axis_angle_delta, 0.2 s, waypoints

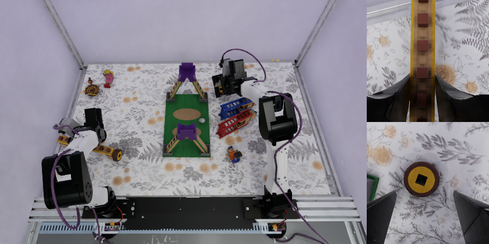R 547 -171 35, 65 23 -72, 32 -95 -1, 82. L 249 444 43, 19 74 -65, 97 -26 -1, 31. Camera -169 11 944, 51 1 -86, 1 -100 -1

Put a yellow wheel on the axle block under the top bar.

right position: 1.1 0.7 0.1; rotation: 0.30 -0.93 -0.20 1.7; gripper: 8.3
left position: 0.0 0.0 0.0; rotation: 0.24 -0.97 0.00 0.1; gripper: 0.0
